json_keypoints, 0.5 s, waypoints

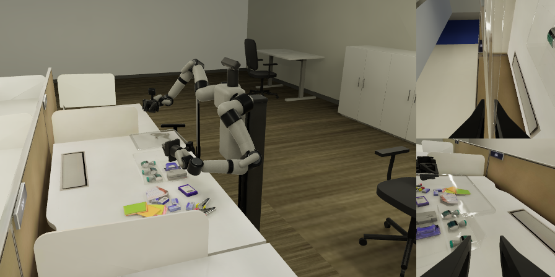R 438 -322 261, 45 89 -7, 89 -44 13, 29. L 436 125 198, 35 -94 -3, -1 3 -100, 9. Base. Camera 770 1770 845, -30 -89 -34, -95 32 0
{"right": {"points": [384.8, -429.5, 269.2, 416.6, -311.8, 258.0, 460.1, -333.1, 264.5]}, "left": {"points": [393.5, 237.5, 201.9, 435.7, 125.7, 183.8, 435.9, 124.8, 212.7]}, "base": [0.0, 0.0, 0.000]}

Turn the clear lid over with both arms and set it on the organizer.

{"right": {"points": [420.0, -389.7, 300.0, 401.9, -283.4, 241.7, 451.8, -285.7, 243.4]}, "left": {"points": [382.4, 239.2, 126.6, 427.4, 128.3, 113.6, 427.5, 127.8, 133.6]}, "base": [0.0, 0.0, 0.002]}
